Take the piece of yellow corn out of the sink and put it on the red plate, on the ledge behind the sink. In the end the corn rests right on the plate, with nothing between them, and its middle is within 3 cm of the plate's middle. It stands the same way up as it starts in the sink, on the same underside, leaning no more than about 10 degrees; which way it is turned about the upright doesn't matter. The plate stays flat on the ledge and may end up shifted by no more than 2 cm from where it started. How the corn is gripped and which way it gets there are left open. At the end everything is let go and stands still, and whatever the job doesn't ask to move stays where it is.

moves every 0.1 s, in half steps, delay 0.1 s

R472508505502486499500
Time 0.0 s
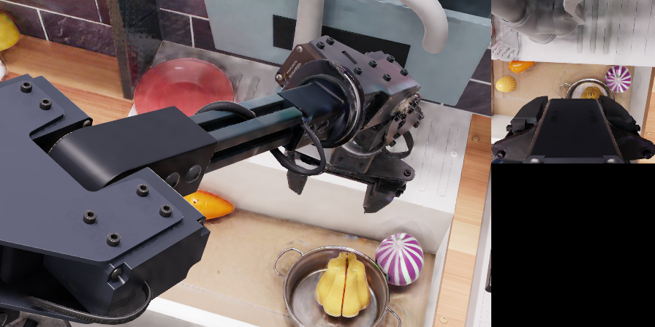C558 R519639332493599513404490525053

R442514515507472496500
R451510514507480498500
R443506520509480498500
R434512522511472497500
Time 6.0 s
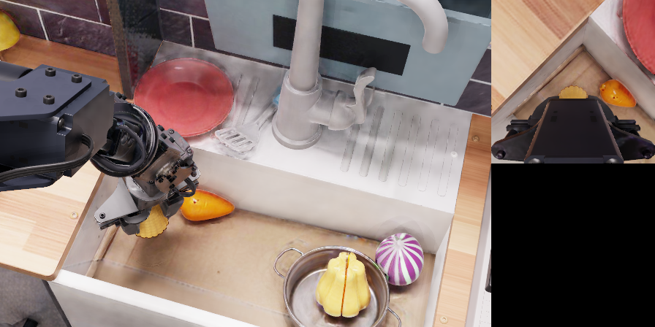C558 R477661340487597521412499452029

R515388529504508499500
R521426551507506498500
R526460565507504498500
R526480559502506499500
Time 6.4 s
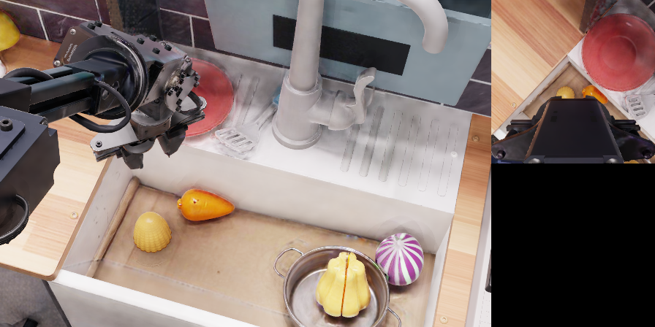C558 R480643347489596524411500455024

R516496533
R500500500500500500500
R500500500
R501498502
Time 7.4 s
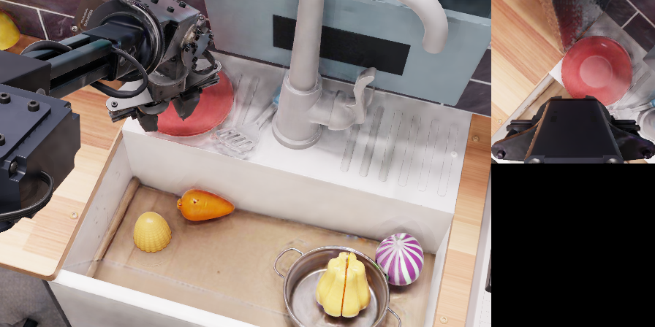C558 R482641353490596525410501457024

R481506454500498500525
R474522441498496501514
R473532447502494501500
R481526464
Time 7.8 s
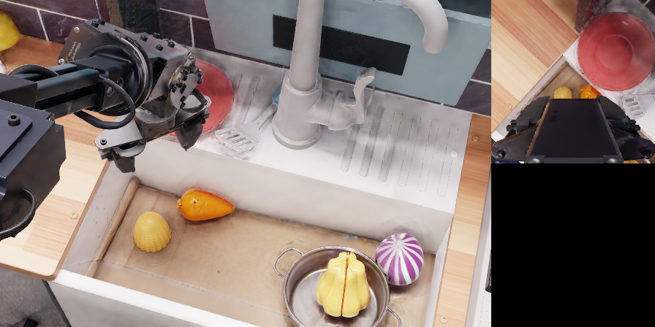C558 R480646344489597522410500456048

R489536480499498502500
R491546495
R490552491498498501500
R490536489
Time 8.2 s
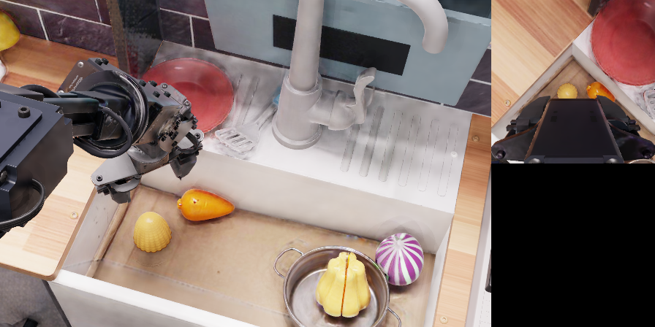C558 R479652342489596524411501454048

R493528494
R494528498
R493530496
R495524497
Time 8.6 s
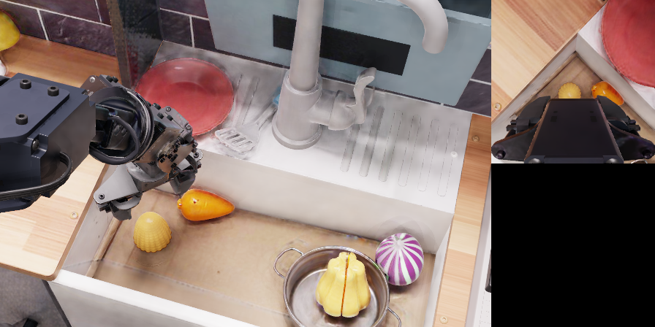C558 R478658341489597523411501454048

R495520497
R495516497
R496516499
R496518499
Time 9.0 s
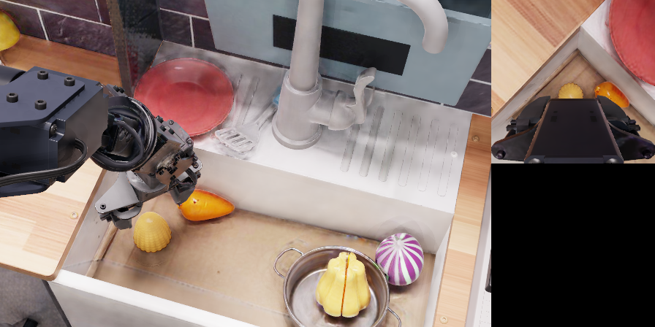C558 R478662341488597523411500454048

R496516499
R494510498
R496502499
hold
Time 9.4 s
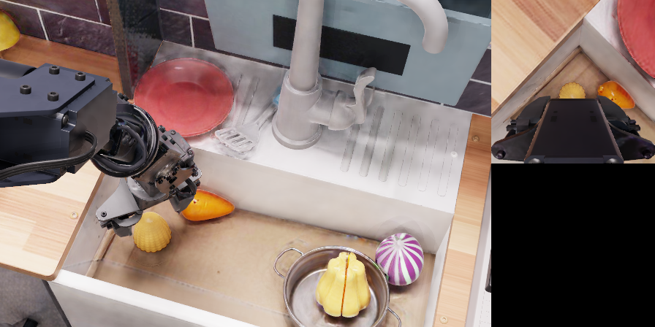C558 R478664340488597522411499454048

hold
hold
hold
R498518501
R498532501
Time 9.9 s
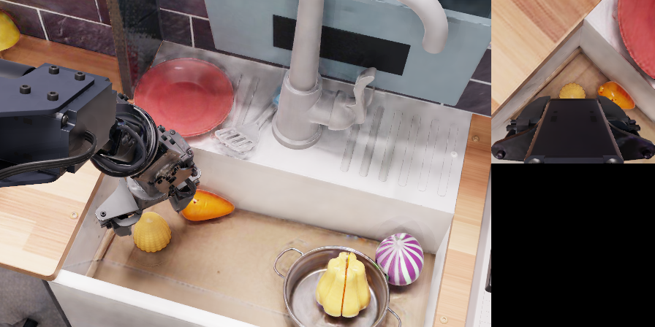C558 R477665341488597523411500454048

R497536497
R498520499
R498514501
R499516502
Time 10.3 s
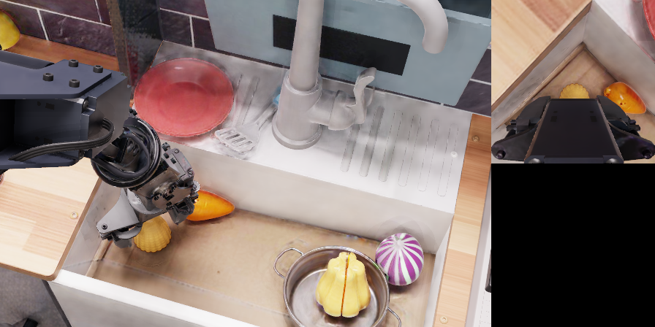C558 R477670340488597522411499454048

R499516502
R499516502
R499516502
R500516500
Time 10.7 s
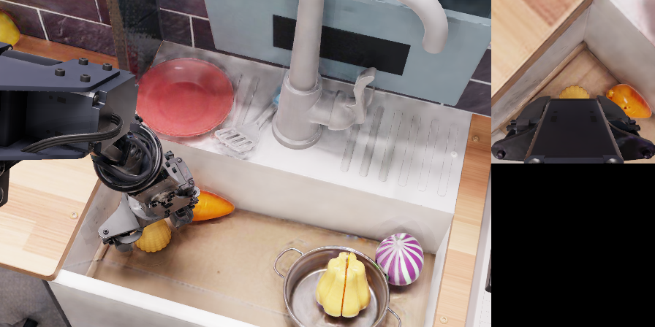C558 R477673340487597523411499454048

R501512502
R501506502500498500474
R499502502500498500474
R499500502500500500486
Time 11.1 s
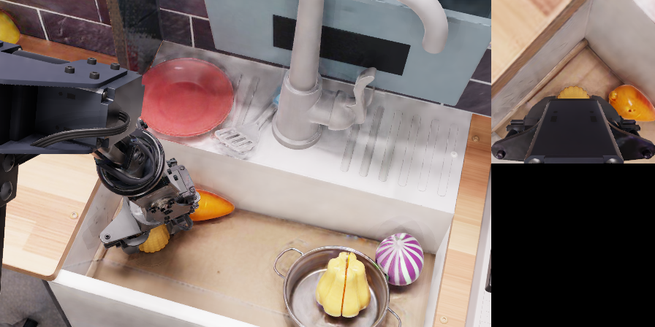C558 R477675340487597522412499453034

R499500502500500500491
R499500502500500500492
R499500502500500500492
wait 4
R501466498
R501432496
R502402501
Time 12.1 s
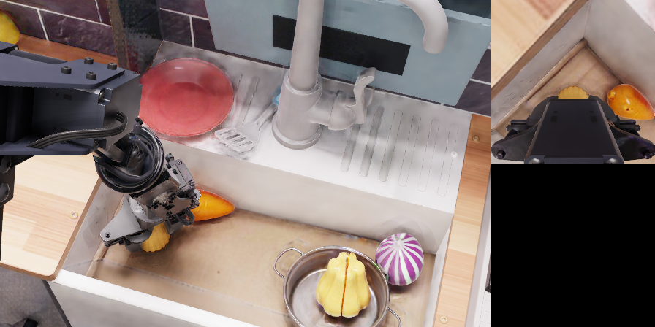C558 R477672340488597521412499453032

R504388501
R508384510504504499490
R513386520504508499490
R523422544504508499490
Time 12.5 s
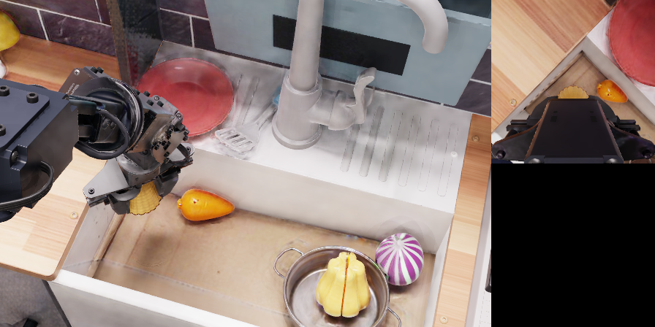C558 R477652341487597520411498454031

R531456562507506498490
R532478556502506499490
R521496530
R517506523500504500490
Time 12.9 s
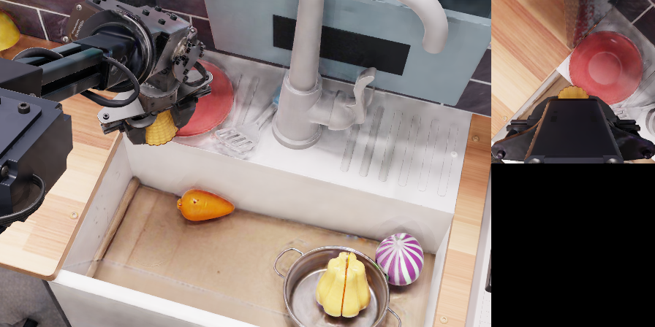C558 R481642352489596524410501456031

R514512525
R516514525498504501490
R514512518
R513510514498504499490
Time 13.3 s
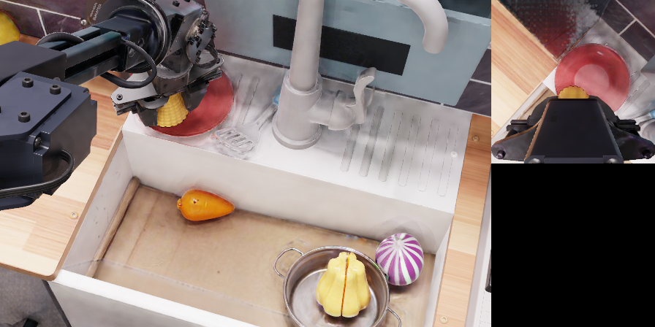C558 R483644357489596524410501457031

R511508511
R510508511
R510508511
R510508509498504501490
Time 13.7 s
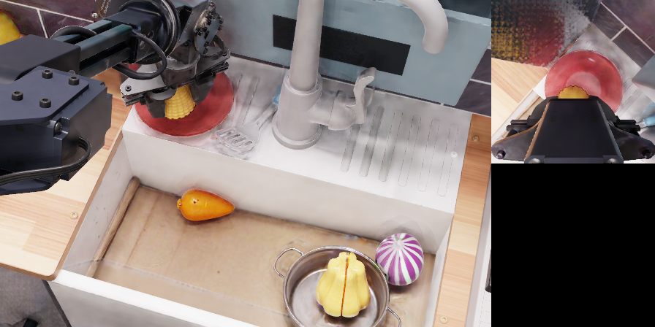C558 R484645360490596524409501458031

R508506508
R508504502
R507502498
R505500497
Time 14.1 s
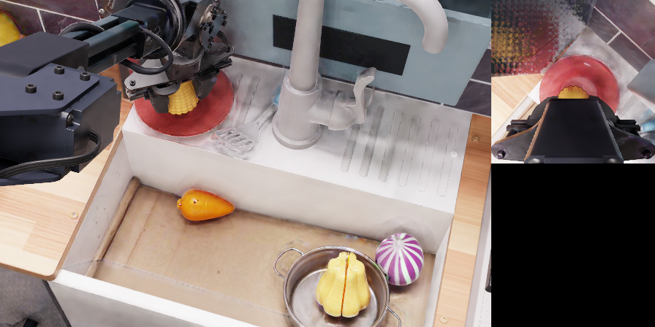C558 R485646362489596524409500459031

R505500497
R505500497
R505500497
R504500499
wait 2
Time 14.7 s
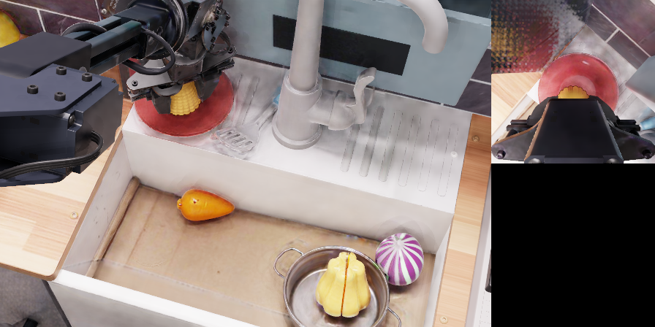C558 R485646362489597524409500460031

hold
R501508498
R500512500
R499516502
R499516502
R499510502
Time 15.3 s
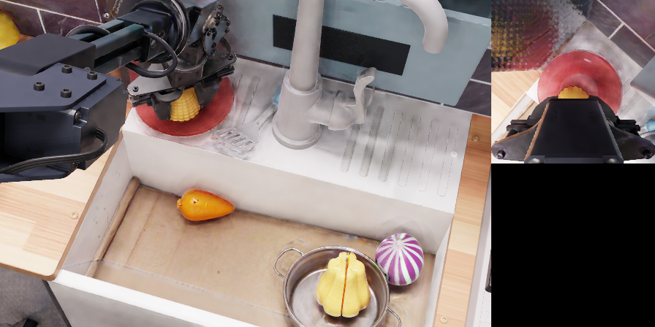C558 R485649361489597522408499460031

R499506502
hold
hold
hold
R499502502502500499514
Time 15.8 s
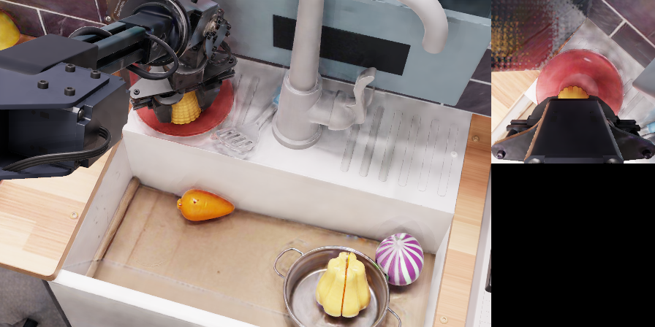C558 R485649361489597522408499460031

R499500502502500499513
R498502499500500500508
hold
hold
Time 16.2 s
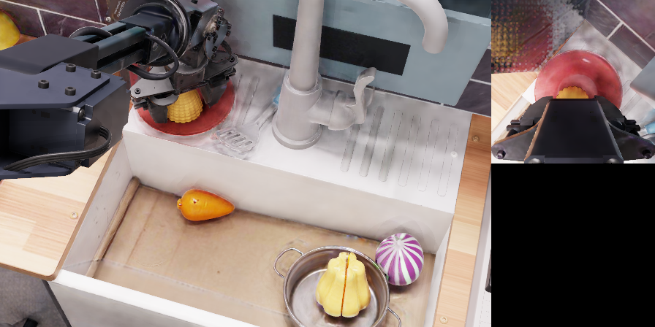C558 R486649362490597523408500460043

hold
R499478498500500500511
R501458496500500500511
R499440481502500501506
R500428469
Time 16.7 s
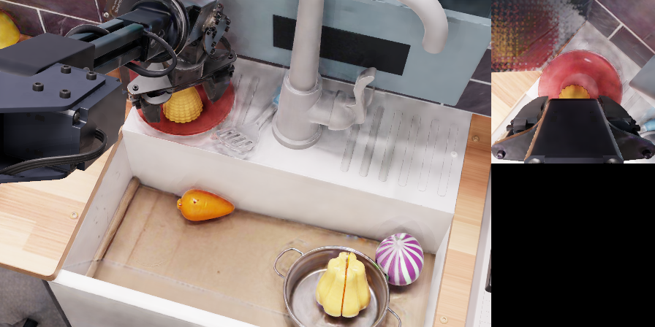C558 R485646361489597523408499460052

R500430448
R499438434
R502460455
R504480485
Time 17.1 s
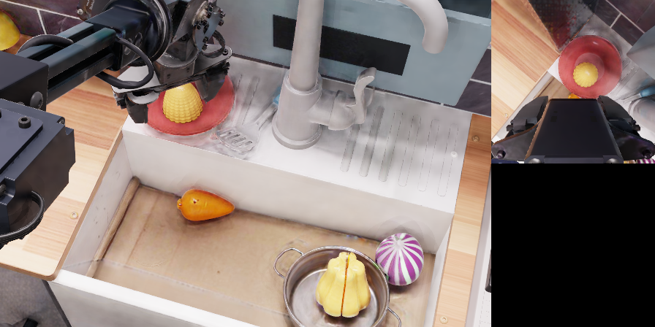C558 R485635352489596524408499461053

R501494496
R501496496
R501496496
hold
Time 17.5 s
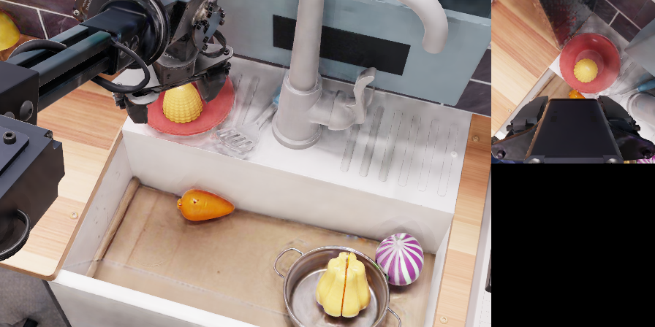C558 R485633351489596524408500462053

hold
hold
hold
hold
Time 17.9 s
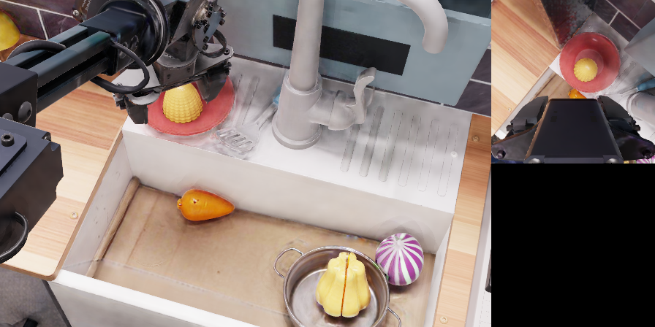C558 R485633351490596524408500461053

hold
hold
hold
hold
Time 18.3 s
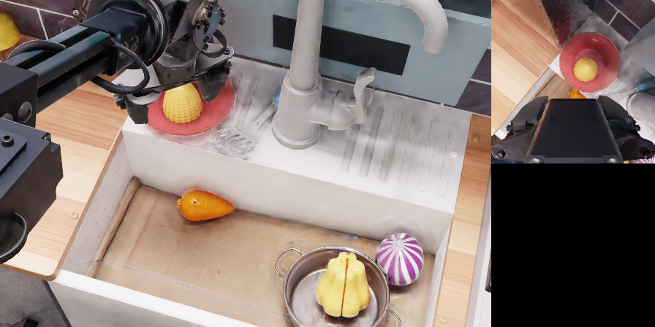C558 R485633351490596524408500461053

hold
hold
hold
hold
